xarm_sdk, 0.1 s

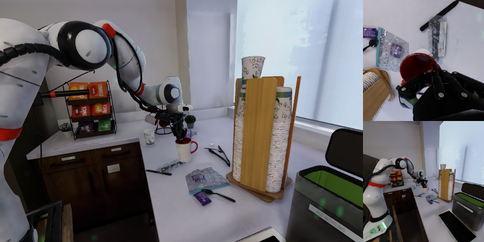R 640 193 136, 0 -11 -99, 2 99 -11, 8. Camera 196 -476 481, 55 79 -27, 81 -58 -5
arm.set_servo_cartesian([639.9, 193.1, 135.9, -174.0, 0.3, 178.7])
arm.set_gripper_position(73)

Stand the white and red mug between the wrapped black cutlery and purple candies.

arm.set_servo_cartesian([630.2, 158.4, 135.3, -174.9, -0.2, 180.2])
arm.set_gripper_position(2)
